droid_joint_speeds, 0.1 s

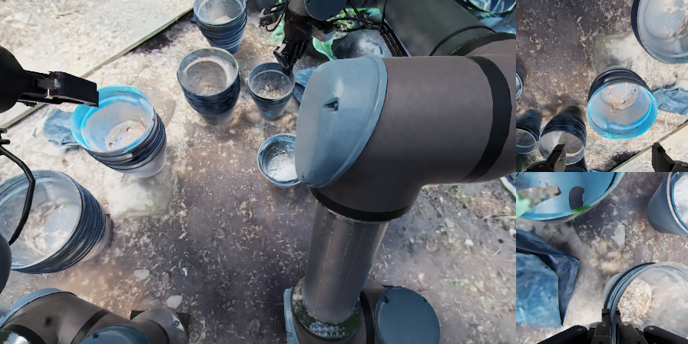R joints 92 -62 81 -99 -81 -43, 640 -148 150, -14 18 -97, -57 79 23, 5. L joints 72 -125 112 -101 -82 -15, 376 246 442, 44 -6 -90, 16 99 1, 87. Camera 79 -12 789, 38 -3 -92, -12 -99 -2

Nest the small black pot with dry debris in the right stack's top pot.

[0.00, 0.00, 0.00, 0.00, 0.00, 0.00, 1.00, 0.00, 0.00, 0.00, 0.00, 0.00, 0.00, 0.01]
